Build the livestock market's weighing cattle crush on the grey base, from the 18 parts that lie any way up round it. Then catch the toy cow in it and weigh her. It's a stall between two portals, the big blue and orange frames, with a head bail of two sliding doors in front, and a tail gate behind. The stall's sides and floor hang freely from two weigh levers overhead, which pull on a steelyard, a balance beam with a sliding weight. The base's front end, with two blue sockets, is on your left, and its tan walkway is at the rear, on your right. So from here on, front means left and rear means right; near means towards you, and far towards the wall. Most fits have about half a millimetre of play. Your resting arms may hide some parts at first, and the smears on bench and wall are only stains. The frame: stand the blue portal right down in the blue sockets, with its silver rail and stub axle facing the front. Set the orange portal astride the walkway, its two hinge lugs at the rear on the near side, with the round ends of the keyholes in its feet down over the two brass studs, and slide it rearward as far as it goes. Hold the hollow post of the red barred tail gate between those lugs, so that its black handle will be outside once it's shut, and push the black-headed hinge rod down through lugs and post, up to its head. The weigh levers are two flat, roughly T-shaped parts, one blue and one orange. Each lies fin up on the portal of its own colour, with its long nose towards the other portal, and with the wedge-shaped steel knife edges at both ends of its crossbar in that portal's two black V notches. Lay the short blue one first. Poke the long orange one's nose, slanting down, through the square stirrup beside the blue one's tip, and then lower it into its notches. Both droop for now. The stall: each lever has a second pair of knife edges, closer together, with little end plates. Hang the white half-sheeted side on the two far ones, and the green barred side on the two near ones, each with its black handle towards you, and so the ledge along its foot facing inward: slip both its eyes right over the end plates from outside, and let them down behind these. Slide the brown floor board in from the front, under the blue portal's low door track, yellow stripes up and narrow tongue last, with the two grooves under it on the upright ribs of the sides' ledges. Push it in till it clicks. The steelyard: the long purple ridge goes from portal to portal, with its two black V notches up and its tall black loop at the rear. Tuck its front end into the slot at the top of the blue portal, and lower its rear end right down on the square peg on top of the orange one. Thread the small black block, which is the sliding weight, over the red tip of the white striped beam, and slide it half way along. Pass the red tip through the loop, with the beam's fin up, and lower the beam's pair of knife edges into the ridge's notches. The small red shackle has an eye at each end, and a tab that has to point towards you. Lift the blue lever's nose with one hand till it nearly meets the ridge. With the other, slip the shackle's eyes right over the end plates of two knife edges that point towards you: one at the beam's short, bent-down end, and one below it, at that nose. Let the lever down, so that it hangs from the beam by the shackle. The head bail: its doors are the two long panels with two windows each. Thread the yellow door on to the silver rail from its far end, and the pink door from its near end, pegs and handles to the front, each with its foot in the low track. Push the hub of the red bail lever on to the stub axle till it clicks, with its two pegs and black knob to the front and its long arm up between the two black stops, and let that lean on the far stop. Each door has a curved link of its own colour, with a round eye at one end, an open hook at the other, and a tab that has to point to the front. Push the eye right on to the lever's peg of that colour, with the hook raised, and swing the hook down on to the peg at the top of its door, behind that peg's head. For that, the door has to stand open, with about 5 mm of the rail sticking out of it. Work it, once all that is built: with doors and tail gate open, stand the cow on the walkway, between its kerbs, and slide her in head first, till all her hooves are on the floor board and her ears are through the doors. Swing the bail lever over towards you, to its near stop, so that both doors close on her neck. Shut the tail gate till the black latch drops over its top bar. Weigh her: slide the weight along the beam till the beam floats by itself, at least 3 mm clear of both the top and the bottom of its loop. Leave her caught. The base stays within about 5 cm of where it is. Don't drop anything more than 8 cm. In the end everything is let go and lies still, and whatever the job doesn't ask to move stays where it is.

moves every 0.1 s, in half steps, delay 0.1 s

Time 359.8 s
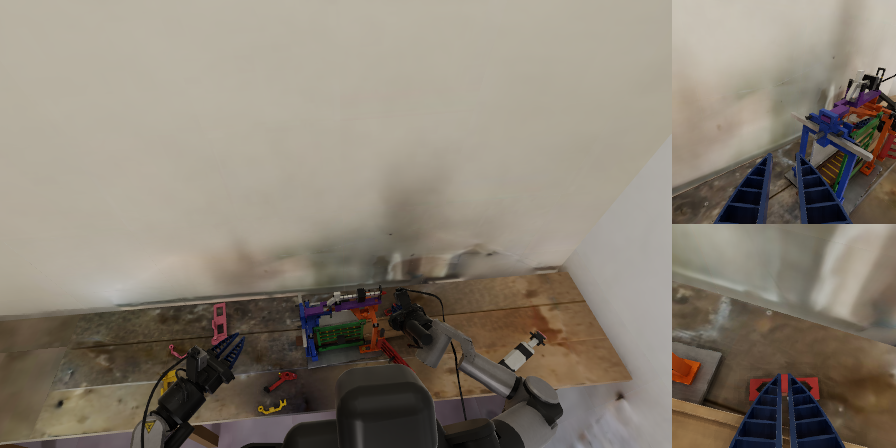C550 R543788396473562574591492540004e612740302 L428730348554505584584488446020e403734225

R495458488531484490496 L515482521523472443500
R491454480535480488496 L515488527519474443500
R491454474535476486496 L514502537511476440500
R494454470533476486496 L512514547505478438500
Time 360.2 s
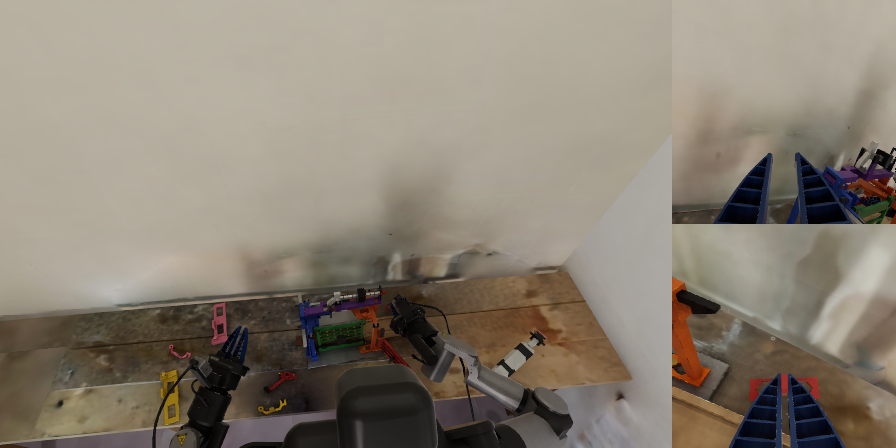C550 R542779394467545583584474548004e616740295 L430728353531474592583460461020e420753224

R496450470533478486496 L521528559497482440500
R496450468533478486496 L533538570489488439500
R496450464533476484496 L541534570485496449500
R498450462533476482496 L543530570480500459500
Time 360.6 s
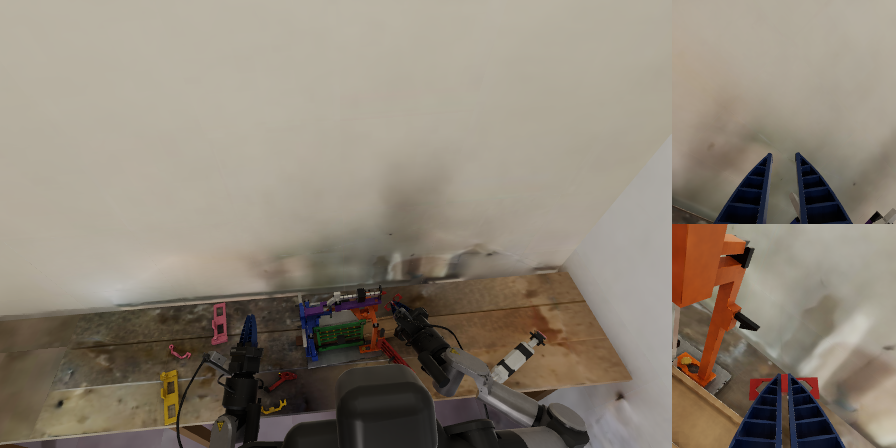C550 R540768388456528586571452552004e621738285 L433735365505472596563426475020e428764233

R496452458531478482496 L545520570476506469500
R496454456531478482496 L547508570475510475500
R492456456531476484496 L543488570473512483500
R492462458531478486496 L541474568471516485500
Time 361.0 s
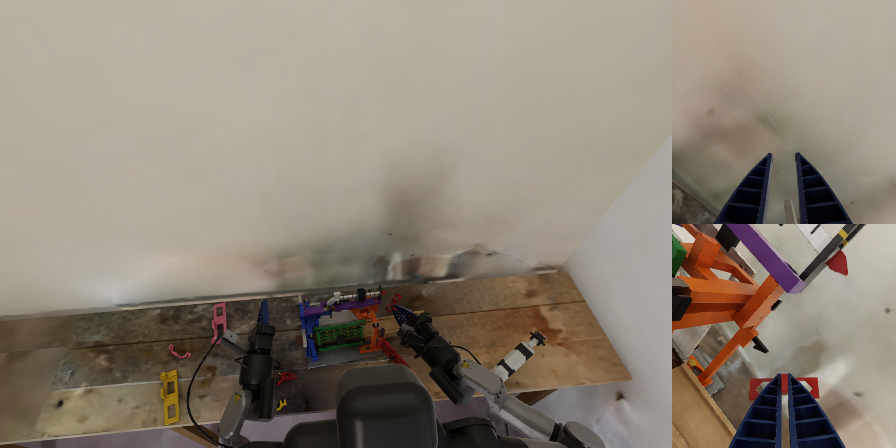C550 R538757380444514582554431548004e624735274 L440740380503491600543410490020e414761251

R490464463529480489496 L539452554472518491500
R492466468526482493496 L536442542472518495500
R498466470526484493496 L537434522474518499500
R502464468526486493496 L536434508474518503500
